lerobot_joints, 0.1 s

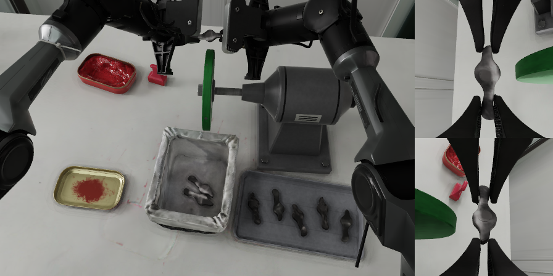R joints 17 132 -128 40 54 -103, 542 -19 212, 42 66 -62, 81 3 58, 6. L joints -19 126 -120 -30 49 90, 544 48 205, 49 -52 -70, -83 -4 -56, 11. Camera 1 -38 724, 53 6 -85, 10 -99 0
{"right_j1.pos": 16.9, "right_j2.pos": 132.0, "right_j3.pos": -127.6, "right_j4.pos": 40.3, "right_j5.pos": 54.4, "right_j6.pos": -102.7, "right_grip.pos": 6, "left_j1.pos": -18.9, "left_j2.pos": 126.5, "left_j3.pos": -119.7, "left_j4.pos": -30.1, "left_j5.pos": 49.3, "left_j6.pos": 90.4, "left_grip.pos": 11}

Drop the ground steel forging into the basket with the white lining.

{"right_j1.pos": 16.8, "right_j2.pos": 131.7, "right_j3.pos": -127.3, "right_j4.pos": 39.9, "right_j5.pos": 54.9, "right_j6.pos": -102.7, "right_grip.pos": 0, "left_j1.pos": -19.2, "left_j2.pos": 126.5, "left_j3.pos": -119.6, "left_j4.pos": -30.2, "left_j5.pos": 49.8, "left_j6.pos": 90.1, "left_grip.pos": 0}
